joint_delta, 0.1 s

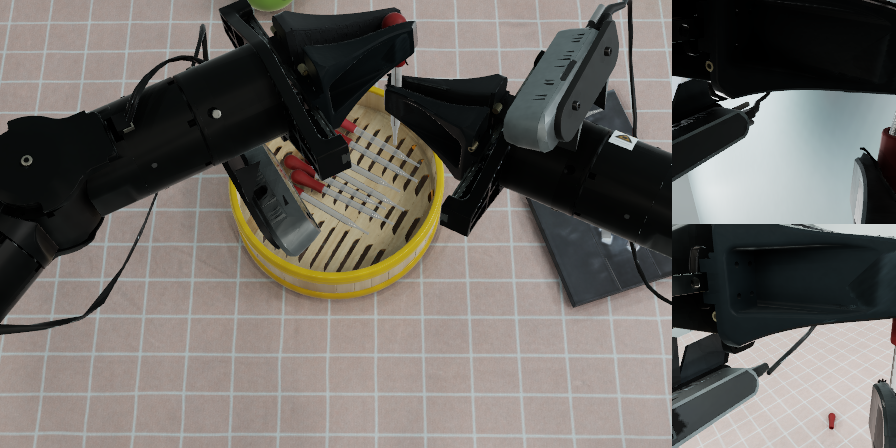R joints 27 65 -54 86 30 -78, 260 -37 359, 51 85 -13, 82 -53 -20, 5. L joints -35 75 -69 -89 29 -106, 274 -22 407, 43 -90 -3, 86 42 -29, 10. Camera -14 6 865, 35 1 -94, -3 -100 -2

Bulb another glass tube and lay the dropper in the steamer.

R498515512488504497495 L505505510506499505490
